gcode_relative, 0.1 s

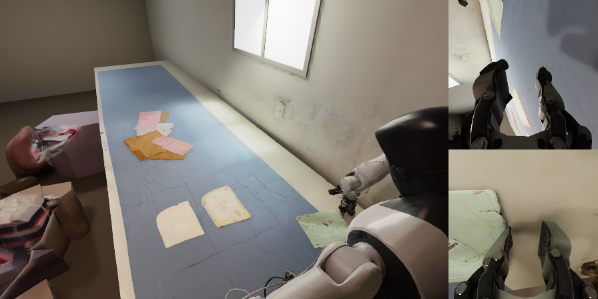R 377 -351 14, -2 -10 -99, -19 -98 11, 35. L 190 196 65, 45 -77 -45, -22 39 -89, 33. Camera -166 680 1077, 76 -35 -55, -42 -91 0

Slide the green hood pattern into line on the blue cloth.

T1 G91 G1 X0.6 Y3.9 Z0.2 A0.4 B0.3 C0.6 S35.5
T2 G91 G1 X0.0 Y0.0 Z0.0 A0.0 B0.0 C0.0 S33.5
